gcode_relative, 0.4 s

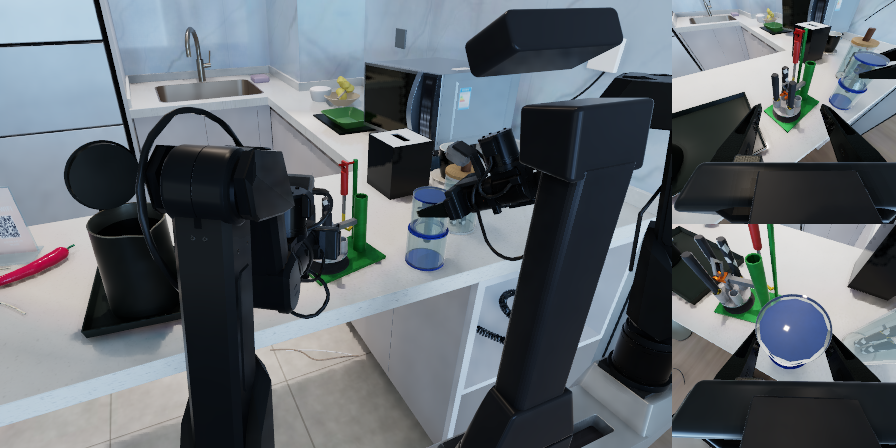R 365 -154 134, 78 39 -49, 45 -89 0, 75. L 330 116 166, 82 -53 -21, -54 -84 1, 80. Camera -278 333 533, 80 -34 -49, -39 -92 0

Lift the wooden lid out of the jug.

T1 G91 G1 X0.3 Y0.1 Z0.2 A0.1 B0.1 C0.3 S94.6
